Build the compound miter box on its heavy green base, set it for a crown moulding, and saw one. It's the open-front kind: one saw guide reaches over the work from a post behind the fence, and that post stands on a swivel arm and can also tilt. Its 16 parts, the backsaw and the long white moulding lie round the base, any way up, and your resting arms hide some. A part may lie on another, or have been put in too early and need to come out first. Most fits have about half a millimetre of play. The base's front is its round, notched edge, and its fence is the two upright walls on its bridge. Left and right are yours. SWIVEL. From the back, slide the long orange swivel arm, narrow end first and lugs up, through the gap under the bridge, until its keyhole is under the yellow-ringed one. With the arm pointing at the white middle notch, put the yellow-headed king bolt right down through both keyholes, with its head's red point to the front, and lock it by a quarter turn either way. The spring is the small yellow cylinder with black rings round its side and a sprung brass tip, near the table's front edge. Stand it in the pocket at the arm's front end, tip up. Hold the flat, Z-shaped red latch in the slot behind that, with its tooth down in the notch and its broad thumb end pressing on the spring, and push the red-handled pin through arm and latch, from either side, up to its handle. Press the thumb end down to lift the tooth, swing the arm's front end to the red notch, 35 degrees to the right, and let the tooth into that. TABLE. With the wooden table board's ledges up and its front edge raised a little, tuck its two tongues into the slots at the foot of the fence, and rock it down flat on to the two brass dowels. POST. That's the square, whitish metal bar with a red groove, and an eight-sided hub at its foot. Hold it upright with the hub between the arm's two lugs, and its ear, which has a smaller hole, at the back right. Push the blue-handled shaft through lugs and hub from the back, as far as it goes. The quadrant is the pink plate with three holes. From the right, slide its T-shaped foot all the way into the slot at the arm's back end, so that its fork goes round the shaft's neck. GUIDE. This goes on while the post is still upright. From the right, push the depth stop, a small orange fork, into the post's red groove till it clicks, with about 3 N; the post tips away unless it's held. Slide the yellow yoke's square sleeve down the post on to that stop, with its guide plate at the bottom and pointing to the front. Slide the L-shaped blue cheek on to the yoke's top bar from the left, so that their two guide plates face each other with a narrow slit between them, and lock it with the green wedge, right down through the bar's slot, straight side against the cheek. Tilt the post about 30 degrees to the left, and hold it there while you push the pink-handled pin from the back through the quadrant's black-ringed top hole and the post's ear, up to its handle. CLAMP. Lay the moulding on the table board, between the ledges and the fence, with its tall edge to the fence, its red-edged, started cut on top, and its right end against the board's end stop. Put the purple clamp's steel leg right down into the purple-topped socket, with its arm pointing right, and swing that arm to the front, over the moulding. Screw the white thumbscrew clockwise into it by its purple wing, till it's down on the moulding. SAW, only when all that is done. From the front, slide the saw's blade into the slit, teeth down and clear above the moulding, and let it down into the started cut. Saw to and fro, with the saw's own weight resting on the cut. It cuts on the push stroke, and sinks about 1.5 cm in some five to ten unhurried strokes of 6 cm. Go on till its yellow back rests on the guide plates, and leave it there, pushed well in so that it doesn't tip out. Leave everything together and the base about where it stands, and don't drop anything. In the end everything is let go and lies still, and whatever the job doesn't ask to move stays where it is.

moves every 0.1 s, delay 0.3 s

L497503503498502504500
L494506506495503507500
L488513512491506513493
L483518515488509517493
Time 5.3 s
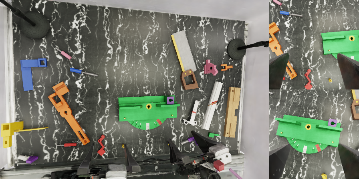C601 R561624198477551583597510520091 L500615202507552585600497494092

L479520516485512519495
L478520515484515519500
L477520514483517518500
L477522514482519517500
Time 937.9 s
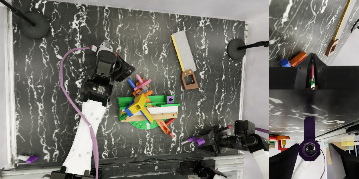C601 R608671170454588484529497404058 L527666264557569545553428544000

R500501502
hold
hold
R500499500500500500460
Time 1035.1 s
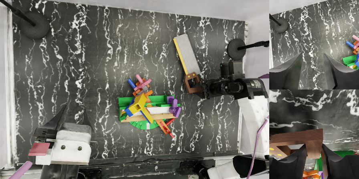C601 R603670233507599491512491401025 L484590234516547587596512476039

R461438497517490518490 L513496488496509513500
R458440489516489520490 L519493487497512514500
R454440482515487521490 L522493485497513515500
R452441478515486522490 L519495484497513515500
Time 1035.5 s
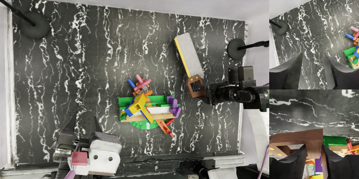C601 R598658231502600499516498401025 L490588230519551584591522466039

R451443477515484523490 L517497483498513516500
R451446475514484524490 L516499483498513516500
R452448473513484525490 L516500483498513516500
R452451470512483526490 L516499484499513516500
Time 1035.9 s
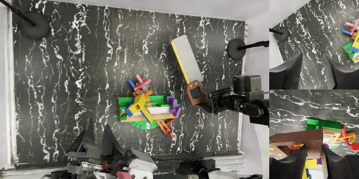C601 R591648223494600503523504403025 L498584226526552581583532454039

R452453467511483526490 L515501484500512515500
R452454465511482527490 L515502483500512515500
R458459475511485524490 L509503488499509512500
R458461473510484526490 L508500487500509512500
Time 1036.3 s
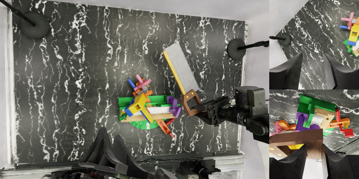C601 R583642214482598504532509406025 L505583220531554578571541443039

R458464470509484527490 L509500488501510513500
R457466464509482528490 L514502485501512514500
R455468460510481530490 L517503483502514515500
R454468460511480533490 L515503484502514515500
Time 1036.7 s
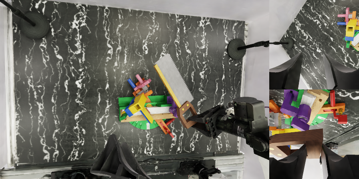C601 R578638204473596501539512409025 L509582216534556576561548437039

R456471462512481534490 L513503485503513515500
R459476464511481534490 L512504484503513515500
R461481464512481534490 L512504483504513515500
R463484465512481534490 L512505483503513515500
